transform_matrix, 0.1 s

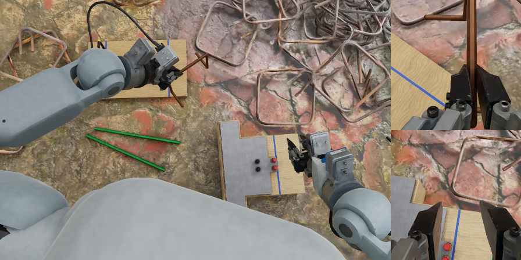R 322 -171 281, 51 33 -79, 54 -84 0, 33. L 418 166 216, 43 -40 -81, -59 -80 8, 8. Camera 108 20 1174, 18 6 -98, 31 -95 0
right matrix: 0.664 0.542 0.515 0.322 0.429 -0.840 0.332 -0.171 0.613 0.000 -0.790 0.281; gripper: 0.033
left matrix: 0.678 -0.593 0.435 0.418 -0.446 -0.801 -0.399 0.166 0.585 0.077 -0.808 0.216; gripper: 0.008

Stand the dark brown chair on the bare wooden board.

right matrix: 0.760 0.361 0.541 0.311 0.294 -0.933 0.210 -0.196 0.580 -0.001 -0.814 0.270; gripper: 0.035
left matrix: 0.783 -0.325 0.531 0.430 -0.232 -0.944 -0.235 0.186 0.578 0.061 -0.814 0.196; gripper: 0.000
